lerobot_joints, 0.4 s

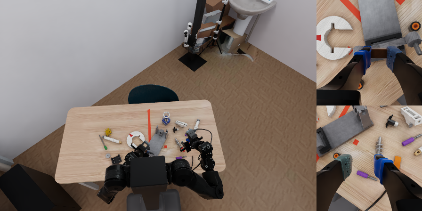R joints -30 48 33 114 65 29 -51, 223 -223 209, 49 42 -76, 48 -86 -16, 32. L joints 7 -23 33 126 -6 -6 65, 201 28 153, 47 -32 -82, -71 -70 -13, 22. Camera -162 -38 1334, 50 -3 -86, -8 -100 -1
{"right_j1.pos": -29.9, "right_j2.pos": 48.0, "right_j3.pos": 32.5, "right_j4.pos": 114.5, "right_j5.pos": 64.7, "right_j6.pos": 28.5, "right_j7.pos": -51.5, "right_grip.pos": 33, "left_j1.pos": 7.0, "left_j2.pos": -22.7, "left_j3.pos": 33.3, "left_j4.pos": 125.7, "left_j5.pos": -6.1, "left_j6.pos": -6.3, "left_j7.pos": 64.6, "left_grip.pos": 23}

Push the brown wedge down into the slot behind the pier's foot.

{"right_j1.pos": -30.8, "right_j2.pos": 48.4, "right_j3.pos": 32.5, "right_j4.pos": 114.7, "right_j5.pos": 65.0, "right_j6.pos": 28.3, "right_j7.pos": -51.4, "right_grip.pos": 33, "left_j1.pos": 10.1, "left_j2.pos": -18.2, "left_j3.pos": 34.4, "left_j4.pos": 116.6, "left_j5.pos": -4.3, "left_j6.pos": -0.8, "left_j7.pos": 62.0, "left_grip.pos": 0}
